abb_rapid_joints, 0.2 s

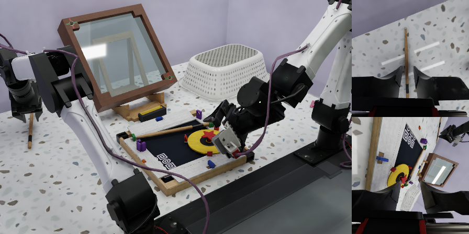R joints 88 80 38 -6 39 -54, 147 -5 101, 65 48 -59, 48 34 81, 59. L joints 6 143 124 -33 17 20, 604 337 38, 61 -22 -76, -33 -94 1, 33. Camera -515 570 654, 71 -49 -51, -57 -82 0
T_ROB_R: MoveAbsJ [87.8,80.3,38.0,-5.9,39.2,-54.3], vmax, fine, tool0;
T_ROB_R: g_MoveTo 59.4;
T_ROB_L: MoveAbsJ [5.9,143.3,124.4,-33.4,16.9,20.1], vmax, fine, tool0;
T_ROB_L: g_MoveTo 33.1;

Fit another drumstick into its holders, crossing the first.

T_ROB_R: g_MoveTo 60.1;
T_ROB_L: MoveAbsJ [6.0,143.2,125.8,-31.1,17.4,19.8], vmax, fine, tool0;
T_ROB_L: g_MoveTo 33.5;
